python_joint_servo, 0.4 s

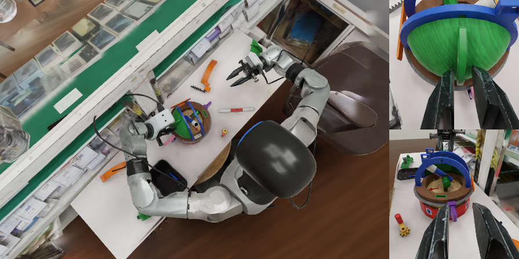R joints -24 -70 35 24 71 -24 80, 263 -180 159, 22 96 -17, 98 -22 0, 20. L joints -77 60 -71 17 -41 5 -77, 289 74 121, -19 -66 -73, -97 26 2, 15. Camera 82 155 919, 18 -16 -97, -67 -74 0
right.servo_j([-0.415, -1.222, 0.611, 0.415, 1.246, -0.421, 1.404])
right.gripper.move(0.020)
left.servo_j([-1.342, 1.045, -1.245, 0.289, -0.714, 0.084, -1.336])
left.gripper.move(0.015)

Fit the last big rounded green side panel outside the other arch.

left.servo_j([-1.386, 1.086, -1.214, 0.344, -0.738, 0.059, -1.437])
left.gripper.move(0.014)
